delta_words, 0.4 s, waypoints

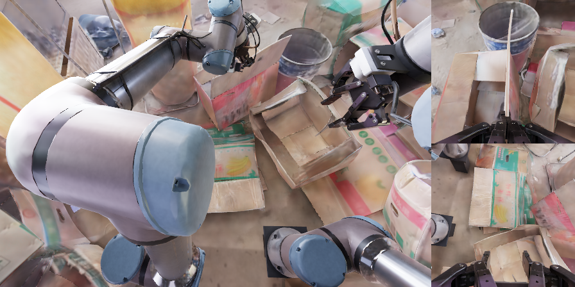R 261 341 237, -15 98 12, -10 -14 99, 53. L 108 510 603, 30 89 34, 59 11 -80, 1. Camera 941, -2 90 43, 100 2 0

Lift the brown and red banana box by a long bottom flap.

R near 1 tipaway 0 close 1 L left 30 up 30 away 30 ccw 13 close 1
